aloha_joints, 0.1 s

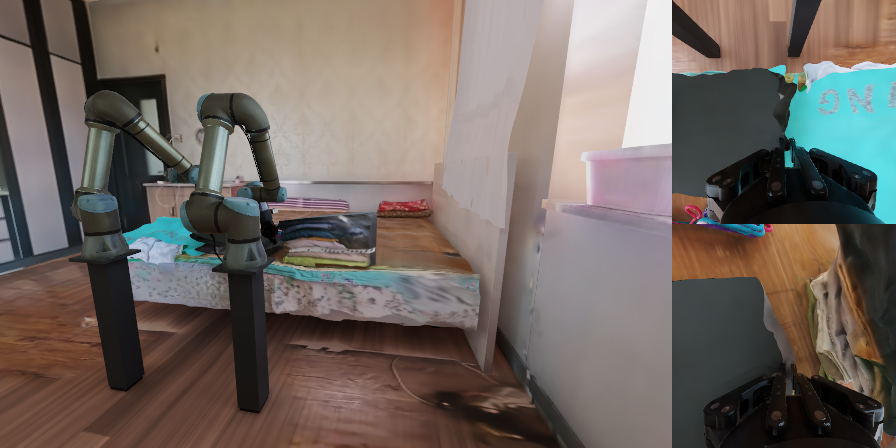R joints 94 -67 127 -151 -107 -155, 452 -213 76, 2 -30 -95, -35 -90 27, 11. L joints 62 -77 122 -135 -91 -26, 479 194 149, -1 0 -100, 2 100 0, 11. Camera -887 -803 438, 97 18 -18, 19 -98 0
[1.079, -1.338, 2.124, -2.359, -1.580, -0.456, 0.12, 1.641, -1.176, 2.224, -2.628, -1.872, -2.708, 0.12]

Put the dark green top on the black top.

[1.080, -1.337, 2.126, -2.360, -1.580, -0.456, 0.00, 1.642, -1.174, 2.225, -2.627, -1.872, -2.707, 0.00]
